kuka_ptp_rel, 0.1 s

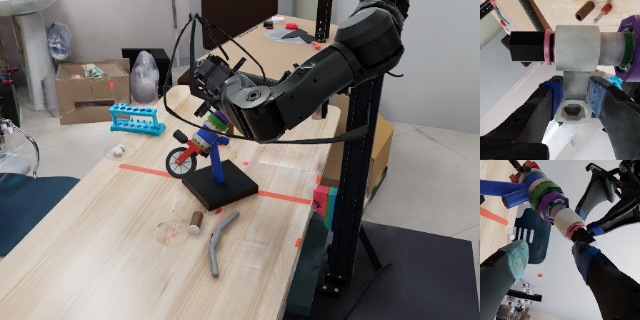R joints -4 61 -58 115 -68 -18 -22, 229 -52 220, 74 65 -18, 6 21 98, 38. L joints -60 -40 72 90 73 -4 -45, 325 -12 251, 16 -78 -61, 49 60 -64, 20. Camera -55 1004 776, 27 -79 -55, -95 -32 0

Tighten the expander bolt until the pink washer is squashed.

R: PTP_REL {A1 4.04, A2 3.50, A3 2.24, A4 4.33, A5 4.26, A6 7.96, A7 3.61}
R: GRIP(38.4)
L: GRIP(0.0)
